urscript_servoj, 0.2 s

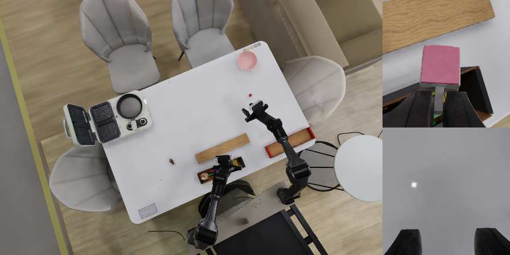R joints -5 112 -92 27 30 -34, 551 -292 145, 71 17 -68, 21 -98 -2, 35. L joints -42 105 -84 -21 44 -10, 311 -52 144, 21 -49 -84, -41 -83 38, 5. Camera 401 135 1497, 13 -5 -99, -42 -91 -1
servoj([-0.0893, 1.9578, -1.6120, 0.4770, 0.5191, -0.6004]) # right
rq_move(147) # right
servoj([-0.7376, 1.8243, -1.4623, -0.3580, 0.7594, -0.1680]) # left
rq_move(239) # left

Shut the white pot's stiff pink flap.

servoj([-0.1136, 2.0099, -1.6761, 0.2752, 0.4600, -0.3524]) # right
rq_move(131) # right
servoj([-0.8002, 1.8762, -1.5345, -0.2108, 0.7850, -0.4245]) # left
rq_move(255) # left
